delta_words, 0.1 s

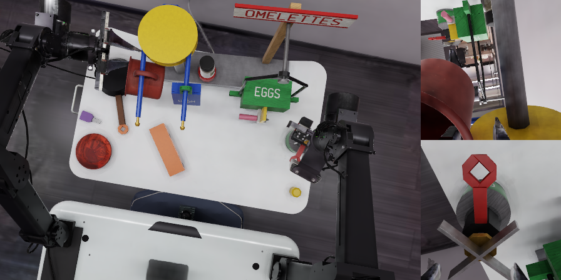R 255 845 43, 2 100 3, -88 0 47, 53. L -173 751 228, 94 34 -6, 12 -15 98, 25. Camera 999, 0 100 5, 100 0 0

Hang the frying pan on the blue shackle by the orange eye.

R right 0 close 1 L left 2 down 3 away 1 tipleft 1 open 1
